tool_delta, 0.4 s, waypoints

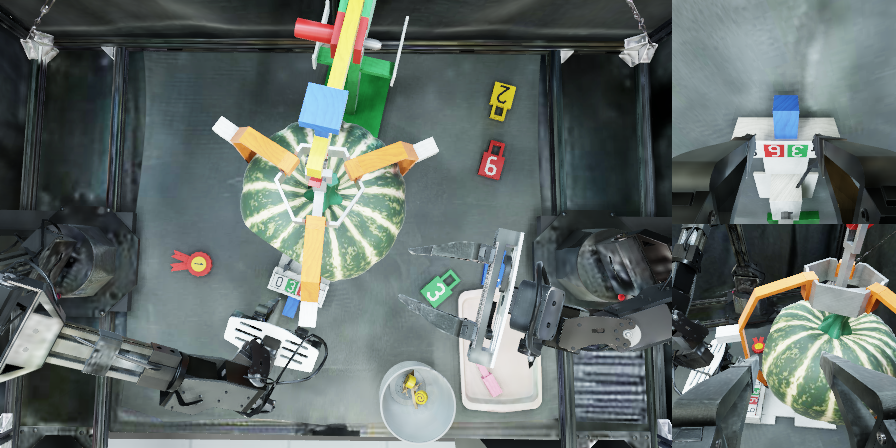R 91 523 -15, -95 19 25, 25 -2 97, 49. L -83 800 -83, 13 93 33, -94 1 35, 45. Camera 853, 0 100 9, 100 0 0

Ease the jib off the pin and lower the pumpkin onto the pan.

R635577537469517518497 L481518419507494529501
